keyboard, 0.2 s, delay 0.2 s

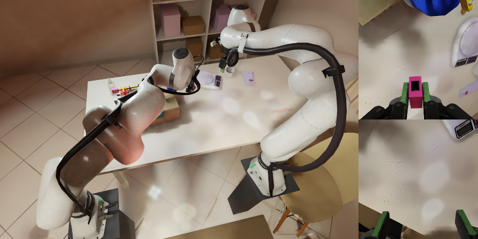R 278 748 914, 0 100 0, 67 0 75, 85. L 76 820 828, 20 92 32, 19 -36 91, 17. Camera 1084, 0 81 59, 100 0 0

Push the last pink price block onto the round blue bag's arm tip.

L> a11 f4 w17 k5 q6 l4 x17
